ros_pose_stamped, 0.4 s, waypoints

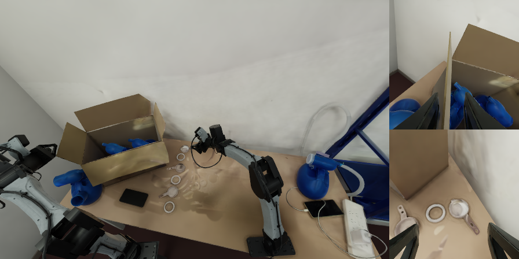R 507 3 166, 48 73 -50, 84 -55 1, 78. L 322 613 404, 92 17 -36, 31 -86 40, 29. Camera -69 9 880, 69 0 -72, -4 -100 -3
right_pose: {position: {x: 0.5070, y: 0.0029, z: 0.1656}, orientation: {x: -0.760, y: -0.414, z: -0.441, w: 0.237}}
right_gripper: {position: 0.0778}
left_pose: {position: {x: 0.3216, y: 0.6127, z: 0.4041}, orientation: {x: 0.785, y: 0.253, z: 0.561, w: 0.074}}
left_gripper: {position: 0.0294}

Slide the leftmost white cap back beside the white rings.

right_pose: {position: {x: 0.5073, y: -0.0007, z: 0.1515}, orientation: {x: -0.772, y: -0.406, z: -0.427, w: 0.238}}
right_gripper: {position: 0.0775}
left_pose: {position: {x: 0.3222, y: 0.6122, z: 0.4038}, orientation: {x: 0.787, y: 0.253, z: 0.558, w: 0.073}}
left_gripper: {position: 0.0301}
